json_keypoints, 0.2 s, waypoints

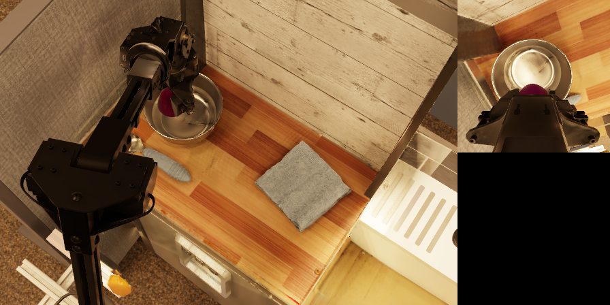R 327 147 85, -1 1 -100, -37 -93 -1, 35. Camera 32 -159 856, 32 23 -92, 58 -81 0
{"arm": {"points": [327.9, 146.1, 205.2, 337.0, 172.6, 85.4, 316.8, 122.0, 85.0]}}

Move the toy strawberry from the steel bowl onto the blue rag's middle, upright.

{"arm": {"points": [330.5, 125.8, 205.9, 337.6, 146.8, 86.0, 321.7, 106.9, 85.7]}}
